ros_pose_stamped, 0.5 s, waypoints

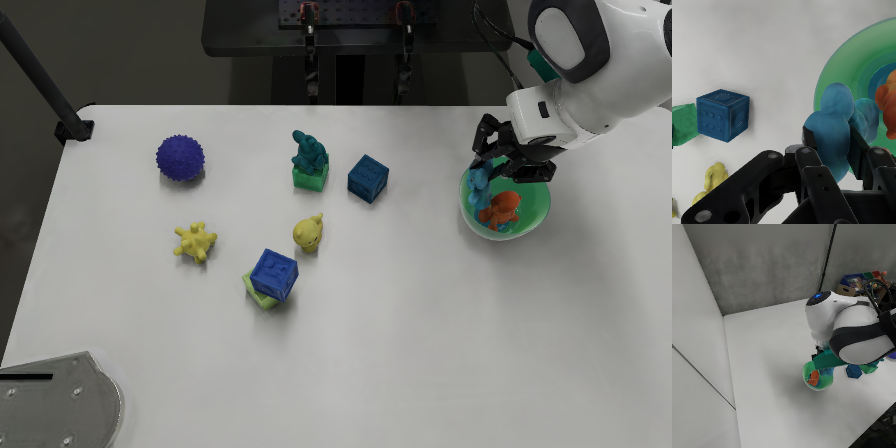R 506 172 141, -18 -32 -93, 48 80 -37, 28. Camera 956 -73 836, -46 1 -89, 2 100 0
pose: {position: {x: 0.5060, y: 0.1722, z: 0.1408}, orientation: {x: -0.261, y: -0.947, z: 0.183, w: 0.042}}
gripper: {position: 0.0276}

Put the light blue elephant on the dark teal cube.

pose: {position: {x: 0.4714, y: 0.0600, z: 0.2038}, orientation: {x: -0.334, y: -0.906, z: 0.229, w: 0.126}}
gripper: {position: 0.0004}
